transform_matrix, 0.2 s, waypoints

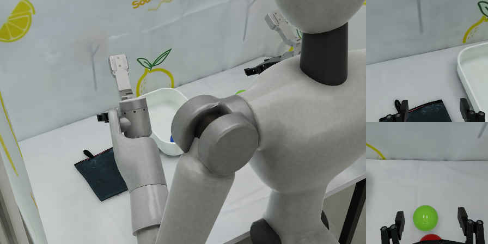R 469 -222 173, 82 10 -57, 14 -99 2, 71. L 467 220 169, 81 -12 -58, -16 -99 -1, 71. Camera -552 573 1050, 67 -36 -65, -47 -88 0
right matrix: 0.558 0.136 0.818 0.469 0.093 -0.990 0.102 -0.222 0.825 0.019 -0.566 0.173; gripper: 0.071
left matrix: 0.568 -0.159 0.808 0.467 -0.101 -0.987 -0.123 0.220 0.817 -0.012 -0.576 0.169; gripper: 0.071

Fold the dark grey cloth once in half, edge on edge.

left matrix: 0.568 -0.137 0.812 0.462 -0.088 -0.991 -0.105 0.229 0.818 -0.012 -0.575 0.162; gripper: 0.038
